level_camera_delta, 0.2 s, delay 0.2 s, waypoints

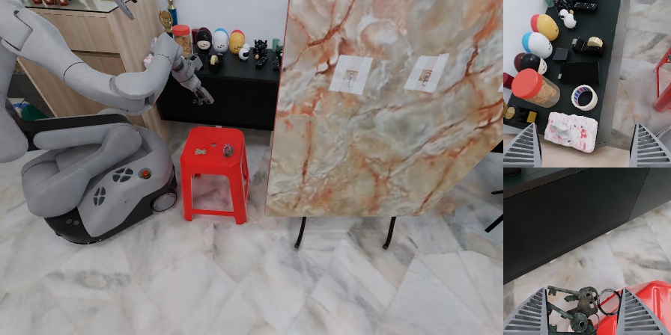R -213 650 1082, 31 85 42, 80 0 -60, 92. L -545 333 1310, 43 84 31, 11 29 -95, 119. Camera 801, 3 73 68, 100 -4 0

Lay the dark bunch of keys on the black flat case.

R472436620503500497494
